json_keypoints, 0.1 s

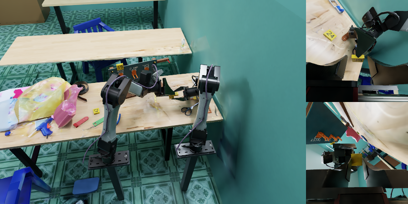R 331 -173 107, 27 89 -36, -72 -6 -69, 36. L 339 -155 118, 18 -94 -28, -64 -33 70, 70. Camera -539 74 974, 69 -10 -72, -14 -99 0
{"right": {"points": [298.3, -280.1, 150.7, 351.0, -171.3, 126.3, 310.1, -174.9, 87.6]}, "left": {"points": [317.0, -42.4, 152.0, 310.4, -170.3, 149.2, 367.5, -140.5, 86.9]}}

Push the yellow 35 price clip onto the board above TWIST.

{"right": {"points": [298.3, -280.1, 150.7, 346.6, -171.7, 122.2, 314.5, -174.5, 91.7]}, "left": {"points": [317.0, -42.4, 152.0, 323.3, -163.6, 135.1, 354.6, -147.2, 100.9]}}
